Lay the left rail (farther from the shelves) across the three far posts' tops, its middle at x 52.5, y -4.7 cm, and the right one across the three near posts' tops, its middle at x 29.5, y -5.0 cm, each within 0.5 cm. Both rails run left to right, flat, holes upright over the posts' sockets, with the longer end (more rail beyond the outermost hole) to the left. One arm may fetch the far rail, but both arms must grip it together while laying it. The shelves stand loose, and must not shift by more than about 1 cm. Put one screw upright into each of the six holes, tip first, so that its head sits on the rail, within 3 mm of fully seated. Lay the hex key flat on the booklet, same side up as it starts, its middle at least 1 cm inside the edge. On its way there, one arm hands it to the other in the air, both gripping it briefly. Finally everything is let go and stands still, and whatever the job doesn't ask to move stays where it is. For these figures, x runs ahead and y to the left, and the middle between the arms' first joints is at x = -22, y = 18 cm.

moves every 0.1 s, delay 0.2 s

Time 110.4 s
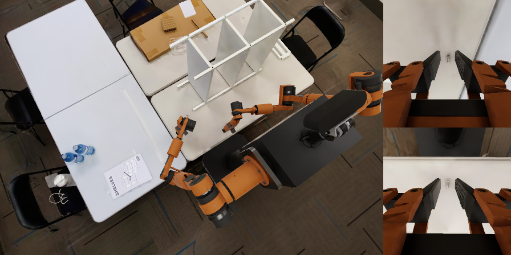C575 R562838334499600503417501444028e637757353 L481840330499600503424501435029e468750252

hold
hold
hold
L500504500499501501500
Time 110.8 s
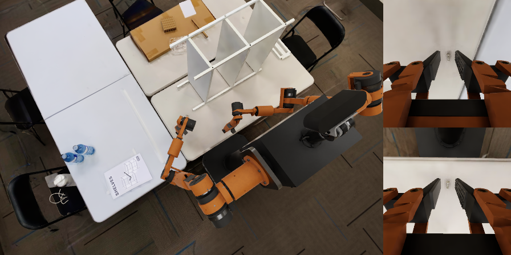C575 R562839333499600503417500445028e638758350 L481840331499600504424501435029e469751252

L500508501
L500505502
L500505500
L500508498500501500500
L500507498e509505499
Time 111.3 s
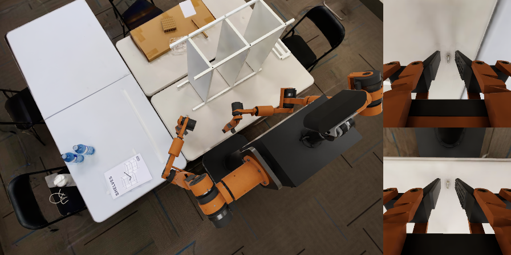C575 R562839333499600503417500445028e638758350 L481842330498600502424500435029e470751253

L500507500e510505500
L500509500
L500507500
L500505500
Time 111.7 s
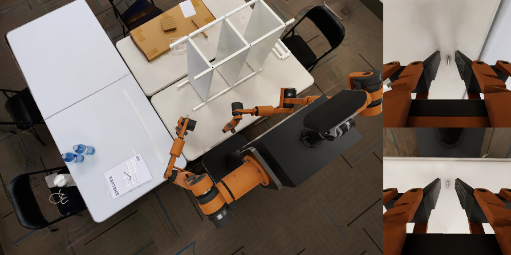C575 R562839333499600503417500445028e638758350 L481845330498600502423500436029e472752252

L500506500
L500504500499500500478
L500500500500500500478
L499500500500500500488
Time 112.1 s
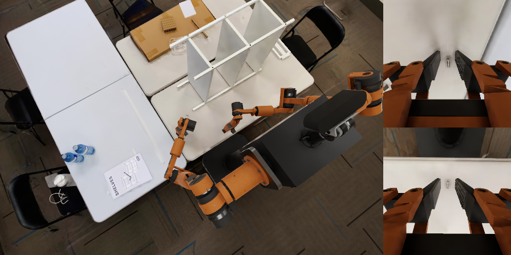C575 R562839333499600503417500445028e638758350 L481848331499600502423500436019e473753253

hold
hold
hold
hold
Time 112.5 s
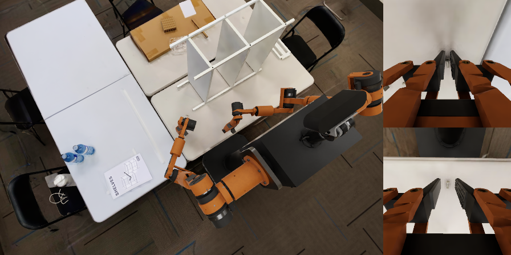C575 R562839333499600503417500445028e638759350 L481848331499600502423500436009e473752253

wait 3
R500500501499503501500 L500493500
R501500502499506501500 L500486500
R502500504498514502500e512506487 L500473507501499499500
R503499505496520503500e516508484 L500462513502497498500
R504500505495526502500 L500452522504492494500
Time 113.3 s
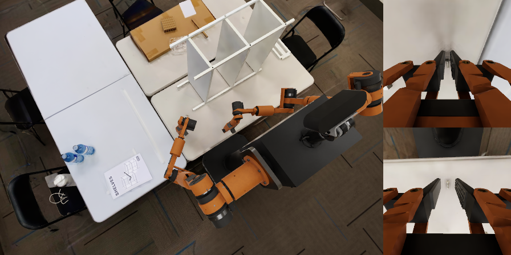C575 R562838334497600502412499452028e639759349 L481844331499600502423500436009e472752253

R502500505496530501500 L501447527505488490500
R501500504497530500500 L501444527505486489500
R500500504497530500500 L503443525505485488500
R500500504497530500500 L504442525505485487500
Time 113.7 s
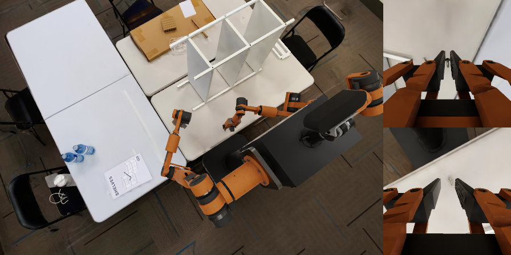C575 R564838337495600497400495498028e644762342 L481820341511599509436514424009e468748258

R500500503498529499500 L504442524505485487500
R500501502498529499500e499500491 L503442523506484487500
R500501502497530499500e499500492 L502442523506484487500
R500500503497530499500 L502442523505485487500
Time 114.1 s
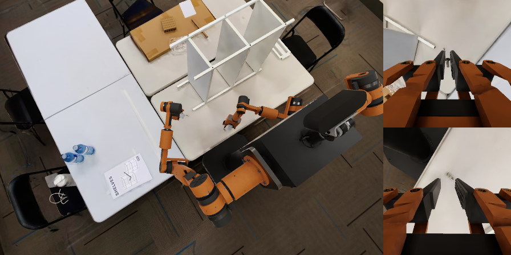C575 R563838338494600497410496544028e645762335 L482794352526594521461531413009e466745263

R500500502498530499500 L502441523504485487500
R499500502498530499500 L502441523504485487500
R499500502497530499500e499499492 L501441523505486487500
R500500502497529499500e500500494 L502441522505487487500
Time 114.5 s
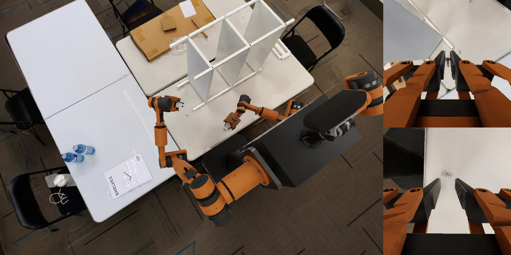C575 R563838340494600496442500581028e644762330 L483769361538586535491541409009e466740271

R500500503498529499500 L503441522504488487500
R499500502498530499500 L505441521505489486500
R498500501498530499500 L506440521505489486500
R498501501498530498500e496498495 L510440520505489484500
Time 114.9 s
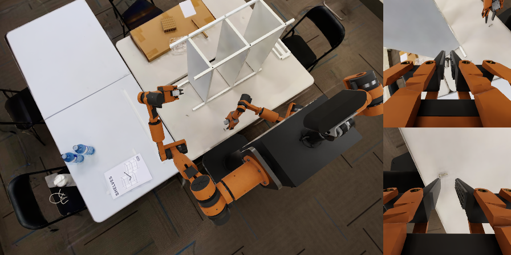C575 R563838341493600495485504599028e643761326 L484743371546574549518546413009e467735280

R498501501498529498500e495498499 L513441520505490483500
R497500502499529498500 L521444521505490480500
R496500500499530497500 L528447522505489478500
R495500498499529496500 L539460522503489476500
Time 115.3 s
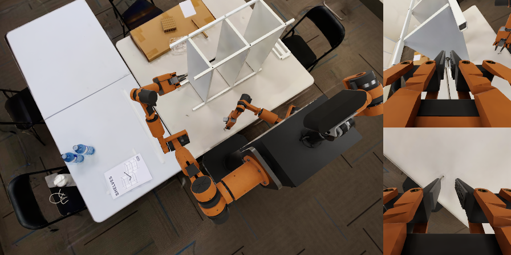C575 R562838341494600496533506594028e640760322 L490717380554556562545543422009e474731289

R495499498499529496500e488496502 L549471523501489473500
R495499498500528496500e490497506 L555485517500492475500
R496500500500527496500 L556497512499495477500e544528487
R496500498500522497500 L547506506498497482500e527527478
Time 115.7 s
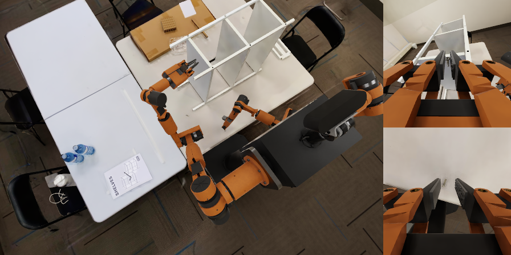C575 R561839341499600497573503569028e635757318 L509704389561533573570522432009e491736293

R497499498500517497500 L536512500498498488500
R498499498500512498500e497501511 L521512498498499493500
R498500499500507499500e502504516 L510511498499500496500e491512483
L503506499e484508486
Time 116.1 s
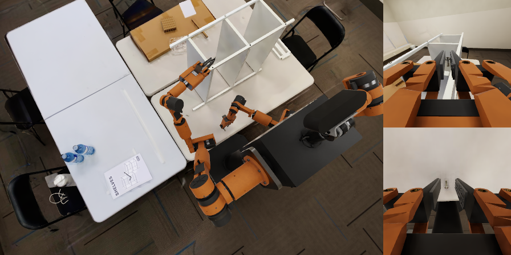C575 R558838339502600496589501545028e631756318 L526708390564522574575505434009e503745287

L499503499
hold
hold
hold
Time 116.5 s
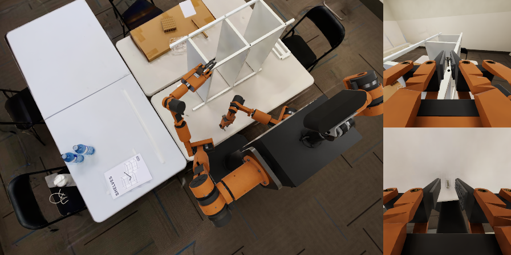C575 R558838339502600496590500543028e631756321 L526709390564521574575504434009e502747283

hold
L500506500
L499513499
L500511498e480507484
L501506498e473505484
L500504499
